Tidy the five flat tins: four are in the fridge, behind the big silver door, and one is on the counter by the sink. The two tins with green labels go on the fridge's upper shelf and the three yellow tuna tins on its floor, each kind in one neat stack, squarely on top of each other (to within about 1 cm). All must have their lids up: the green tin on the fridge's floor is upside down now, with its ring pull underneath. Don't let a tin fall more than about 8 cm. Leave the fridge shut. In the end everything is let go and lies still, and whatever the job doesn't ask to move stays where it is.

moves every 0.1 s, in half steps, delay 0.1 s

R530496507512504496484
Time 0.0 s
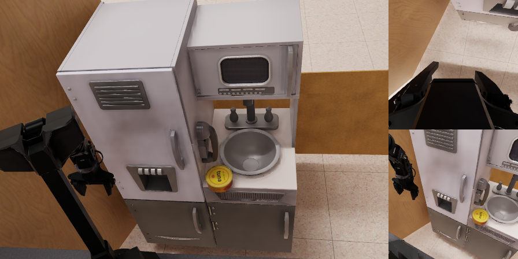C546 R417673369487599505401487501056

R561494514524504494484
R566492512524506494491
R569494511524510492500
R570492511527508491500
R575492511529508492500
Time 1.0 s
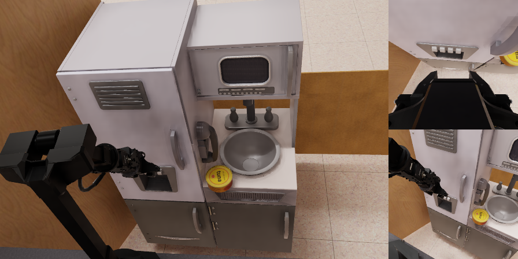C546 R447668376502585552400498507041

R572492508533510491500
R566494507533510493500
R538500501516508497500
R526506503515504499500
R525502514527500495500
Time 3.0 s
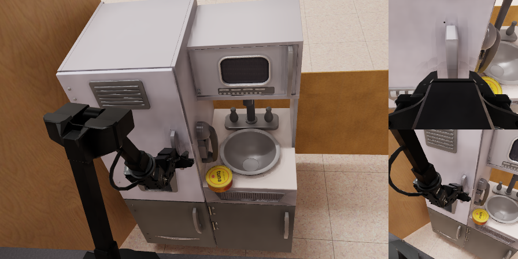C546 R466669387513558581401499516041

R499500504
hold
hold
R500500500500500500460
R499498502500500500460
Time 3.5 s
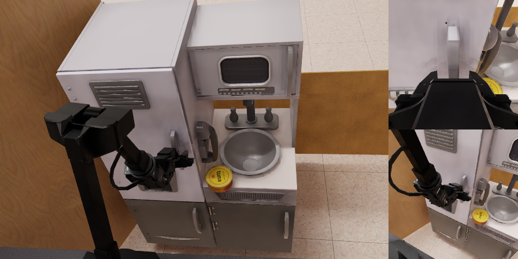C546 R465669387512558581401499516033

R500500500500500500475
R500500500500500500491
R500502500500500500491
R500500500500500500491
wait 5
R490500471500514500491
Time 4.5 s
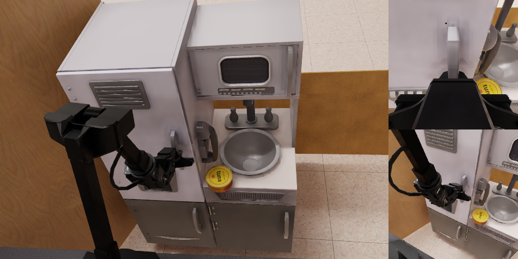C546 R466669387513558581401500516011

R480498444500528500491
R480498450499522502490
R474500450497522501490
R470500442498530499490
R476502461498518499490
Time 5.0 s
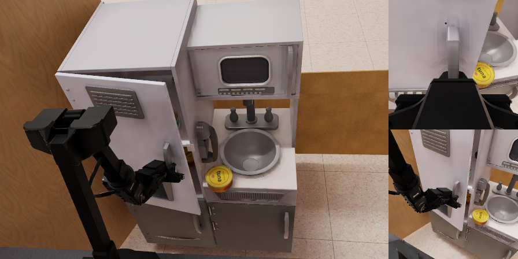C546 R461669376530557576407500537011

R478502468498514499490
R475500463498520499491
R473500464500516500490
R481502476499510502490
R483500483498508499490
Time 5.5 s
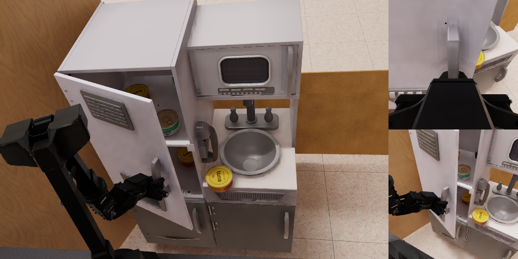C546 R456669368543557570415500552011

R483500483500510500491
R484502486499508502491
R488502487498506499491
R489502489500506500491
R489500489499508502491
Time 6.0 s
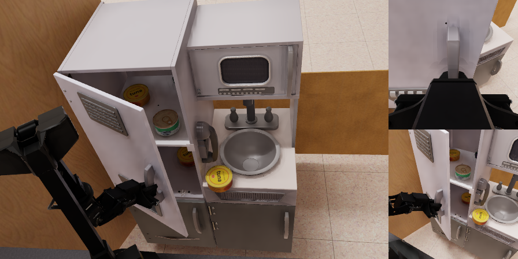C546 R452669364548557566419500559011

R489500489500508500491
R492500493
hold
hold
hold
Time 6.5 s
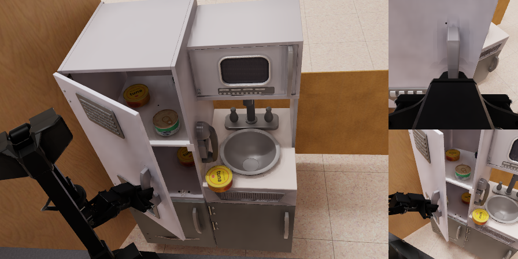C546 R450669362551558564422500562011

hold
R495508492489494511533
R491516484479486522533
R491516479475482527525
R497514473476486525506
R500514472474488524500
R502512471474488524500
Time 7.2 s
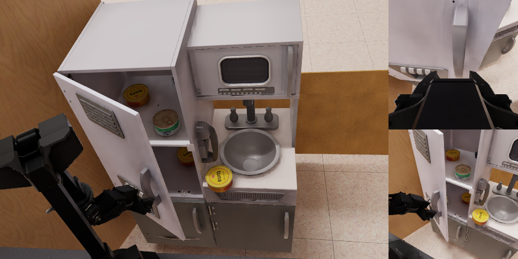C546 R446672359529576558414494551042

R510508467474490524500
R517508466472490524500
R534500472476494525500
R548494475478498524500
R565484486484504520500
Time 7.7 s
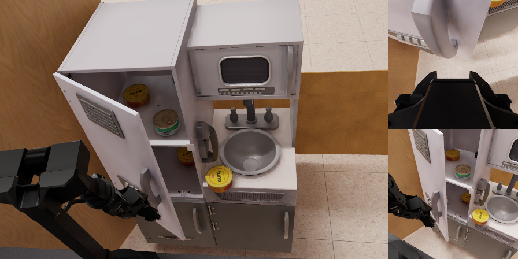C546 R448675352503592539409486540042

R576480496485506518500
R581478500487508517500
R560486499491508512500
R555482508493508512500
R556474515494504517500
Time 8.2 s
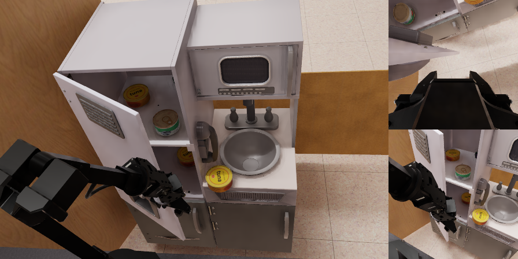C546 R463670352489595529412478542042

R566470518496506516500
R545466529496504518500
R521464542497502520500
R484458549499498519500
R455456552499498519500
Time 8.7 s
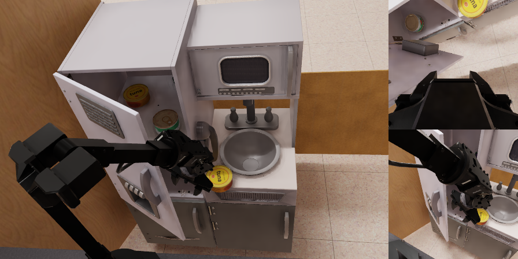C546 R472661360475593526417465544042

R434464535499494515500
R430476517498494510500
R452486503497496507500
R450488496500498506500
R433488492499500508500
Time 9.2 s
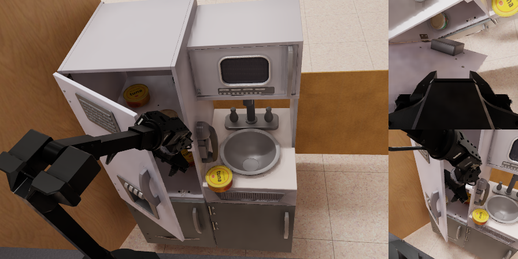C546 R460654368465590525420457542042

R431490491500496506500
R431492489502498507500
R426494487504502508500
R424494487504500508500
R423500482505498508500
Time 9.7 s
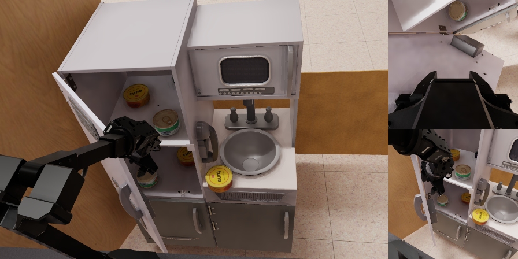C546 R442651367459587528424451543042

R422502480508500507500
R426504477509502505500
R422506481512496502500
R422510486513494500500
R428508486511494500500
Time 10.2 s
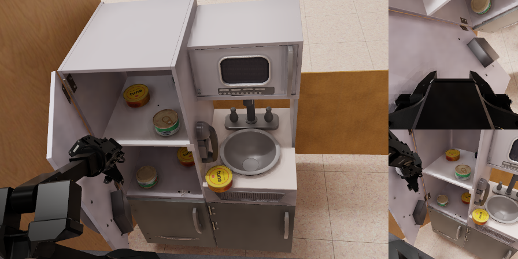C546 R424651365457581539428443539042

R435504497513490494500
R439500514519488490500
R475500531521492484500
R510502547520498482500
R533502559518504479500
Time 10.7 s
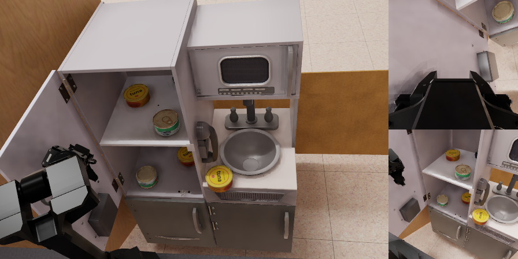C546 R412651369460577550422443526042

R541504562517506477500
R545502562516508480500
R540502564515506482500
R538502570516504480500
R534504568516502480500
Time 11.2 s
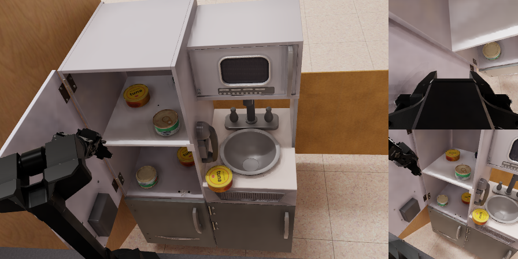C546 R420651385475574563413454519042

R536506569515504482500
R536506569513502481500
R534504568513502481500
R534504568514500484500
R534506570514500484500
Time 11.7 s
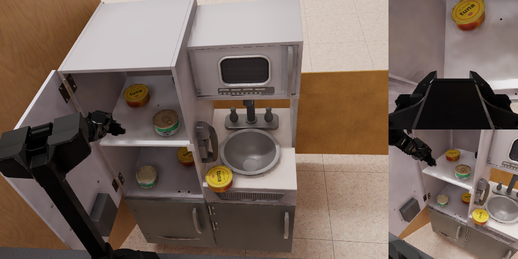C546 R426651403486567573407466513042

R534506570514500484500
R532508569512498485500
R531508571512498485500
R532508569514498486500
R529510571511498487500
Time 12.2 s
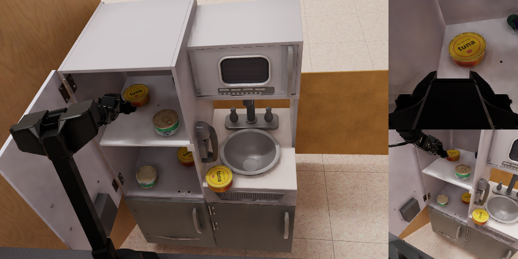C546 R430652421492558581402479505042

R529508571509498488500
R529510571507496486500
R526510567503494486500
R524508562501494485500
R522508551500496489500
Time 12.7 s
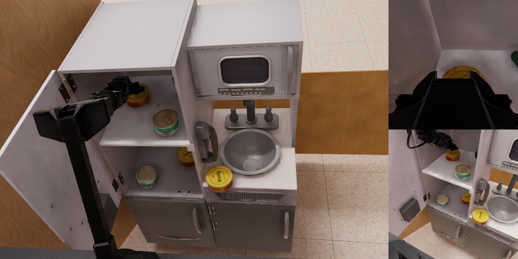C546 R433652439493551586401489499042

R521508540499498491500
R519508524496500492500
R516506519494500493500
R516502521494500493500
R514502520496500494500
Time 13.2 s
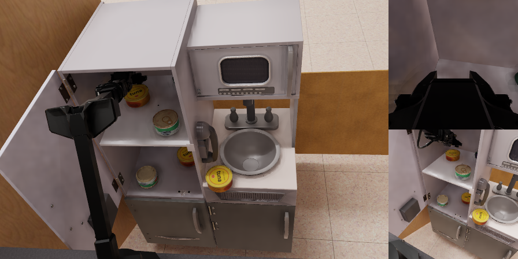C546 R434652448493552585400497494042

R515504516495502496500
R514506514494502498500
R514502514495500496500
R514504514493500495500
R515504512
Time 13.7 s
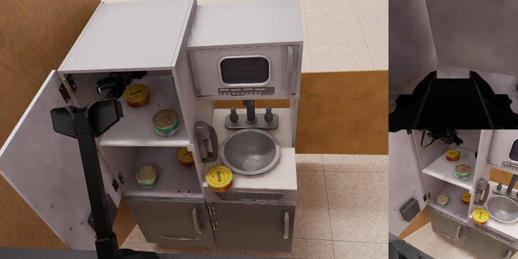C546 R434652452494555583400499493042

R515504506
R515506499
R515504499
R515504499
R513502500
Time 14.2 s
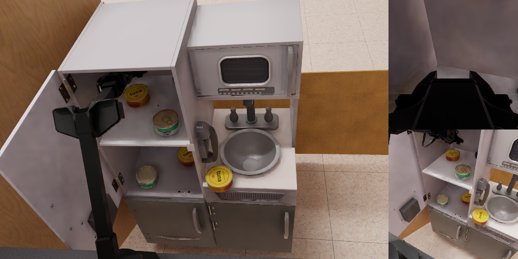C546 R434652453494556583400500493042

R511502500
R504502500
hold
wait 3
R500514504489500500500
R501530509478502501500
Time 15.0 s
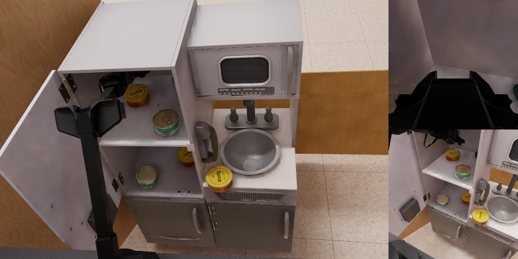C546 R436653453495558581400500494042

R501538513477502500500
R501544513475500499500
R502528501485500501500
R500514489496500500500
R499502468494500500500
